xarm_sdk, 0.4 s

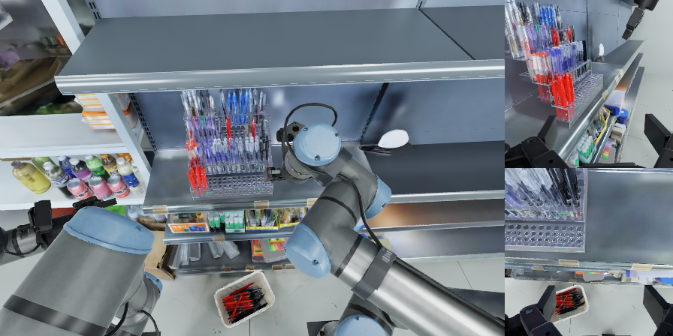R 395 -179 916, 42 2 -91, 5 -100 1, 87. L 326 290 884, 41 -89 -18, -91 -42 0, 88. Camera -44 -58 1525, 62 -3 -78, -5 -100 -1
right.set_servo_cartesian([394.7, -179.2, 916.2, 179.7, -25.1, 3.1])
right.set_gripper_position(847)
left.set_servo_cartesian([326.4, 289.9, 884.0, -179.9, -79.6, -65.4])
left.set_gripper_position(850)

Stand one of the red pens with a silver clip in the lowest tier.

right.set_servo_cartesian([345.8, -49.0, 860.3, 179.5, -26.9, 5.3])
left.set_servo_cartesian([326.4, 289.9, 884.1, -179.9, -79.7, -65.4])
